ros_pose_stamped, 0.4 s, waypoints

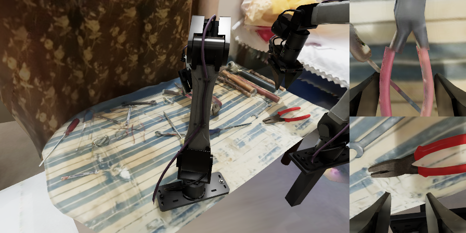R 254 -217 129, 15 -4 -99, -18 -98 1, 34. L 468 77 27, 68 20 -70, 27 -96 -2, 53. Camera -286 367 523, 75 -22 -63, -28 -96 0
right_pose: {position: {x: 0.2536, y: -0.2174, z: 0.1293}, orientation: {x: 0.993, y: -0.090, z: 0.078, w: 0.012}}
right_gripper: {position: 0.0337}
left_pose: {position: {x: 0.4683, y: 0.0772, z: 0.0270}, orientation: {x: -0.914, y: -0.121, z: -0.383, w: 0.060}}
left_gripper: {position: 0.0533}

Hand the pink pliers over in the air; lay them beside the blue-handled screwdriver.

right_pose: {position: {x: 0.2552, y: -0.2156, z: 0.1297}, orientation: {x: 0.993, y: -0.093, z: 0.076, w: 0.010}}
right_gripper: {position: 0.0341}
left_pose: {position: {x: 0.4587, y: 0.0734, z: 0.0743}, orientation: {x: -0.926, y: -0.079, z: -0.368, w: 0.042}}
left_gripper: {position: 0.0124}
